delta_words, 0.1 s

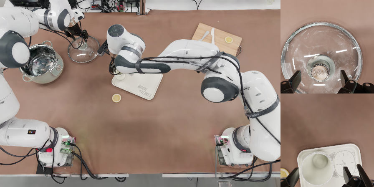R -145 914 521, -10 99 8, 51 -2 86, 84. L -425 955 745, 1 100 2, 99 0 -11, 74. Camera 1048, -1 94 35, 100 1 0

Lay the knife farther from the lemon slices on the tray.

R right 47 up 14 away 13 tipnear 2 ccw 5 tipright 1 close 40 L right 25 up 13 near 50 tipnear 1 cw 4 close 1
